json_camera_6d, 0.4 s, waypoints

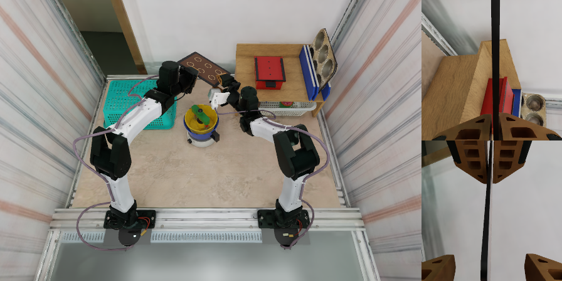R 26 -239 937, -63 -70 34, 28 -62 -74, 46. L -59 -273 935, 50 -56 66, 29 -61 -74, 3. Camera 960, -1 -48 -88
{"right": {"position": [0.026, -0.239, 0.937], "rotation": [-0.725, 0.368, -0.583, 0.280, -0.616, -0.737], "gripper": 0.046}, "left": {"position": [-0.059, -0.273, 0.935], "rotation": [-0.818, -0.557, 0.147, 0.286, -0.614, -0.735], "gripper": 0.003}}

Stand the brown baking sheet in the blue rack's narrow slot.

{"right": {"position": [0.026, -0.239, 0.937], "rotation": [-0.725, 0.367, -0.583, 0.279, -0.617, -0.736], "gripper": 0.016}, "left": {"position": [-0.059, -0.273, 0.935], "rotation": [-0.817, -0.557, 0.149, 0.285, -0.615, -0.735], "gripper": 0.000}}
